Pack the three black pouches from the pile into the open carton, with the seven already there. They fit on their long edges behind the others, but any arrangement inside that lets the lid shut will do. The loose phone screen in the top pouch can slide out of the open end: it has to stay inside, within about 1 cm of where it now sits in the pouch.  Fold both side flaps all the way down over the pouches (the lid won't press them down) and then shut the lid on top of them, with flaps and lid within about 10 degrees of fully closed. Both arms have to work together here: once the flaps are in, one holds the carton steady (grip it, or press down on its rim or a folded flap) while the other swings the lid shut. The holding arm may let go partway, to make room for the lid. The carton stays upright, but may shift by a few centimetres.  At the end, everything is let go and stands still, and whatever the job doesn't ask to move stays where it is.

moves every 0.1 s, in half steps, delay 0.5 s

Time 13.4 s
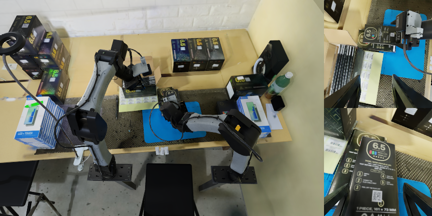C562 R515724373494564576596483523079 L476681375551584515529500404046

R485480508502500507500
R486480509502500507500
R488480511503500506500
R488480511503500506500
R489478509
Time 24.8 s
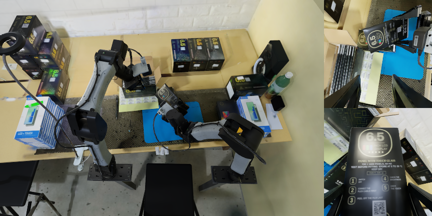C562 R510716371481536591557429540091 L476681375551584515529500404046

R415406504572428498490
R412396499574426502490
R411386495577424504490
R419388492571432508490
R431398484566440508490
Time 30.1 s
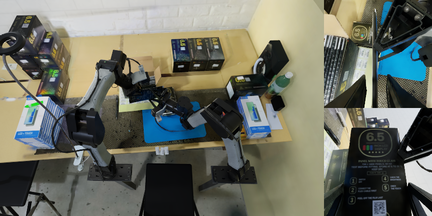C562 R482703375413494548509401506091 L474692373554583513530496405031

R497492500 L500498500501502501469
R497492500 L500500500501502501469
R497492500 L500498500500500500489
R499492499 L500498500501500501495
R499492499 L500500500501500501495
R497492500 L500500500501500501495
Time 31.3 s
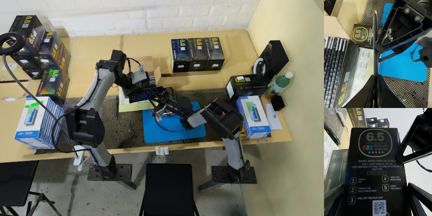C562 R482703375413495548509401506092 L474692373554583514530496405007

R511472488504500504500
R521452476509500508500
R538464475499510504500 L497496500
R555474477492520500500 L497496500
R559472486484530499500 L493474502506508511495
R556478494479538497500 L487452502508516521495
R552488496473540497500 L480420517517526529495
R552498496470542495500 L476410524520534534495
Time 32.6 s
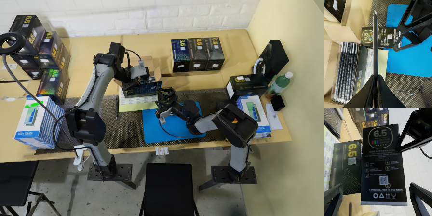C562 R492698370422502562511402516098 L472680380549585521521512403007

R529496504484524497500 L477520579510502504495
R524498500490518496500 L477536552500502500495
R521500497493514496500 L482544532493502496495
R511500494496506499500 L489538515493502493495
R502502491497500500500 L496530510494504492495
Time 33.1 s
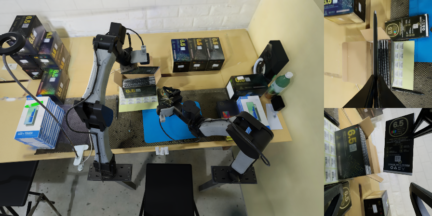C562 R499697370435515575513405530098 L468673397535587535512532406007

R501500490 L499524510495502493495
R501502490 L501512511500502494495
R502512491497500497500 L501512511
R507522493495502493500 L501512511
R507522493495502493500 L499508510
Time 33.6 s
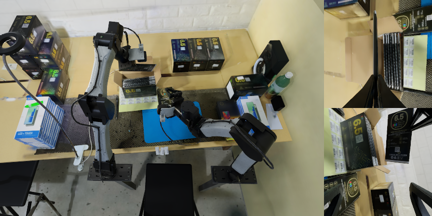C562 R501701370440522577512407535098 L464680403535588532512529405007

R507522493495502493500 L499508510
R507520493497502494500 L499508510
R507520493497502494500 L499508510
R507518493497502494500 L499508510
R507518493497502494500 L499508510
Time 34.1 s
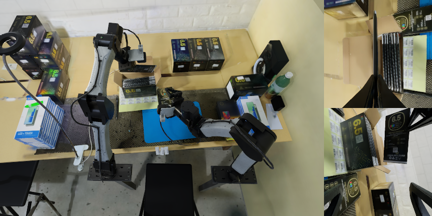C562 R501701370440522577512407536098 L465681403536588532511529405007

R507518493497502494500 L499508510
R507516493 L499502507
R507516493 L502496504
R505516494 L503492503
R505514494 L501492501
R507514495 L501494501
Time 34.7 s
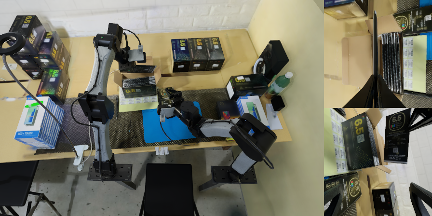C562 R501701370440523577512408536098 L464682404537588530512528405007

R507514495 L501494501
R507514495 L501494501
R507514495 L501494501
R507514495 L501494501
R507512495 L501494501
R506510497 L501494501
R504504498 L501494501
L501494501
L501494501
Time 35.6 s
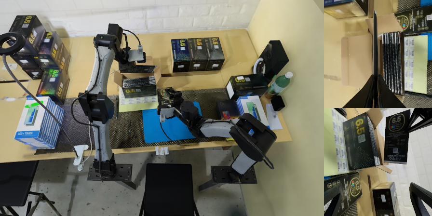C562 R501702370440524577511408537098 L464683404537588530512528405007

R506502511494512503500 L500500503500500500495
R511504521488524508500 L502508504497500500495
R513508525478536518500 L502520507
R509508529472542528500 L502530507492500500495
R504504531469546537500 L500532500489500501495
R506504532468548541500 L500532492485500502495
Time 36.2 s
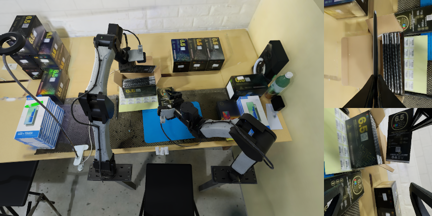C562 R502704369442525577510408538098 L464682404537588531512528405007

R507506531467550543500 L498524487486500501495
R509508529466550544500 L498514485489500501495
R510510528466552544500 L501512487490502496495
R511512526464552543500 L505512491490504493495
R516514530464552543500 L504516496487504488495
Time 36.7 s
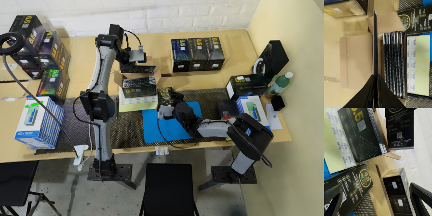C562 R504708372456533584532418548098 L465687406537588528512525404007

R522518533464552543500 L501518496485504484495
R518522527463550542500 L497520492485506481495
R512526522460546542500 L495518488485506478495
R510526519457546542500 L497522489485506478495
R512526519457546542500 L498528490483506480495
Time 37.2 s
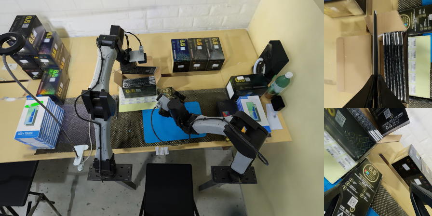C562 R505710376472542586565442549098 L465689408540588526512524404007

R514528518455548541500 L498544496482506481495
R513530512455548541500 L499556499482506481495
R514540515461540535500 L499568501483506482495
R515552516467534527500 L500574503483506482495
R509560511477520517500 L501570499484504485495
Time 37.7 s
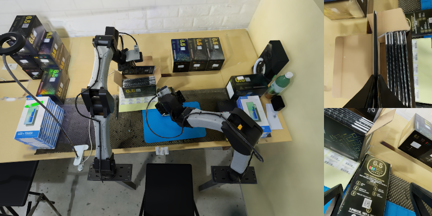C562 R505713379482556581588472538098 L462692410550584523513519403007

R500562506486510512500 L501564499485504487495
R493542502493504510500 L504552496487502491495
R492530503498500509500 L505538494488502492495
R492520506500500506500 L504528493490502493495
R493516507 L505524491491502495495
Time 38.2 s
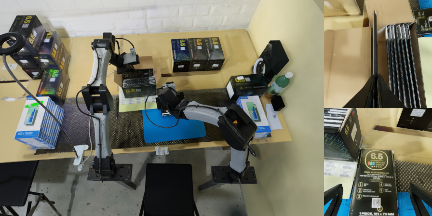C562 R507721381489569572598496519098 L460703413558580515512510401007

R496514507 L505518491491502495495
R499510507 L505510491494502495495
R499510507 L505508491494502495495
R499510507 L505508491493502496495
R499510507 L507506490493502496495
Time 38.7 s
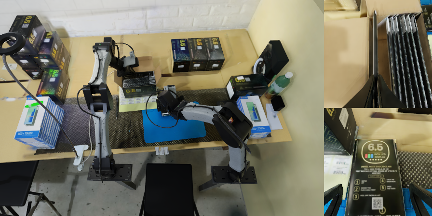C562 R507726380488570570599500517098 L459710413560579512512506401007

R499510507 L505506491494500497495
R499510507 L505506491494500497495
R499510507 L504506490494500497495
R499510507 L505504488494500497495
R500508506 L505506488494500497495
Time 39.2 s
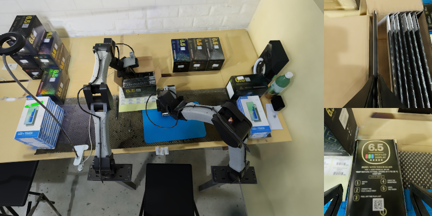C562 R506727380488570570599500517098 L459711414561579512512506401007

R499502504 L505504488494500497495
R499500501 L505502488494500497495
L505500488494500497495
L505498488494500497495
R501508499499498499500 L505498488494500497514
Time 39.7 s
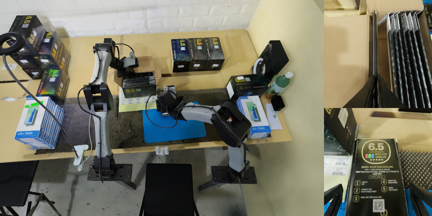C562 R506728381488570570599500517098 L459711414561579511512505401007

R501516499497498497500 L505498488494500497507
R503524497496498496500 L505498488494500497500
R504530496494498495500 L505500488494500497500
R506528497494498495500 L504500490
R506524497496500496500 L504500490
R504516498 L502500489
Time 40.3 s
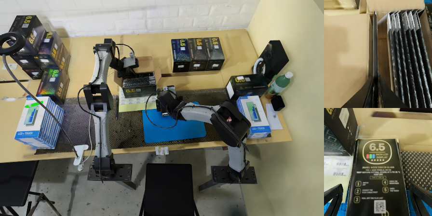C562 R506728381487570570599501517098 L459711414561578511512505401016

R506510500 L502500489
R503506500 L502502489
R503504500 L502502489
R503504500 L502502489
R503504500 L502502489
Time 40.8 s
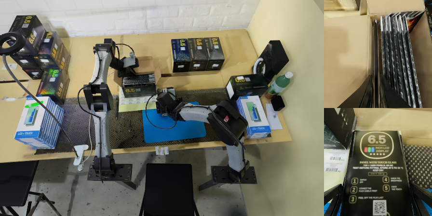C562 R506733380489572568598499517098 L460711414562578512512506401013

R503504500 L502502489
R503504500 L502502489
R503502500 L502502489
L502502489
L501500490
L501498490
L501498490
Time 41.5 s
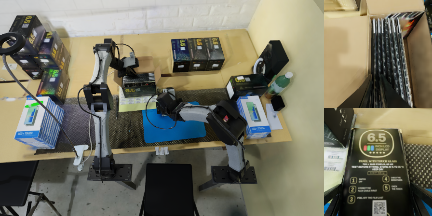C562 R506734380489573568598499517098 L460711414562578512512506401013

L501498490
L502498491
L501498490
L501498490
L501498490
L500498492
L500498492
R501500501499500499480 L500498492
R501500501499500499480 L500498492
R501500501499500499486 L500498492
R501500501499500499486 L500498492
R501500501499500499486 L501498490
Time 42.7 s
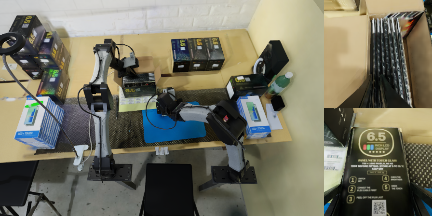C562 R506734380489573568598498517098 L460711414562578511512505401013

L501454484503500500500
L500408479511500499500
R510464501513500498490 L503378476514498496500
R519430503527500497490 L503352479520494496500
R526412492540500498490 L510352466519488503507
R530394481550500499490 L517372448511482512507
R524388470550492478490 L525390407492474517514
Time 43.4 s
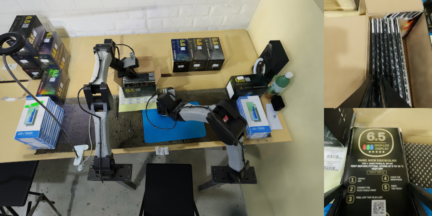C562 R506734380489573568598498517093 L460711413562578510512504401013

R512388463550486456490 L529404387483470522511
R495384461549480442490 L534424391483470522513
R496390459549480437490 L529440402487472521508
R487396472552470445490 L525466412491476516508
R478400480554460457490 L527484419496482513500
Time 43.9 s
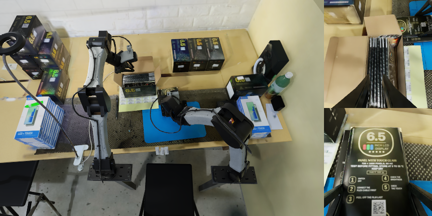C562 R514730376494566575598490517093 L462688404560578517518508402024

R467402489556450464490 L523494435502486510505
R450394493559444470490 L523490456512490508500
R443398500558442469490 L516488479516490506500
R438404503555440469490 L511488491517492505500
R434410505555438469490 L510484501517494502500
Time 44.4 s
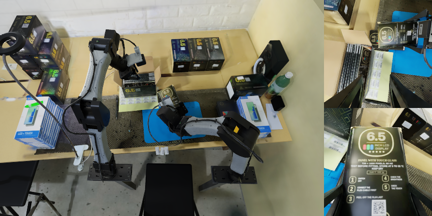C562 R512721368496551586582452532093 L471678381552584512528497404041

R432418504554436467490 L510482504514496499500
R432424506560434476490 L506490514513498501500
R434428508563432484490 L502500518510500501500
R430416512570430493490 L501502520510502501500
R420394514577426502490 L501506520508502500500
